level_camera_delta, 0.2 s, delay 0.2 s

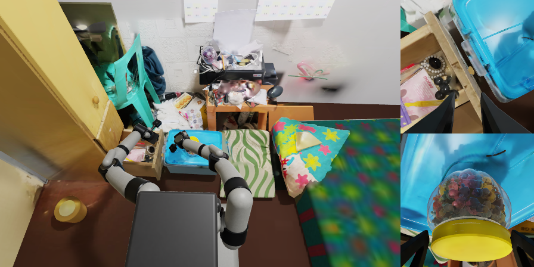R -71 1211 697, 31 93 18, -53 1 85, 86. L -285 1168 710, 20 93 32, 84 1 -54, 27. Camera 1327, 0 84 54, 100 0 0

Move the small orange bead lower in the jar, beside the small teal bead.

R500500500500500499503 L500500500
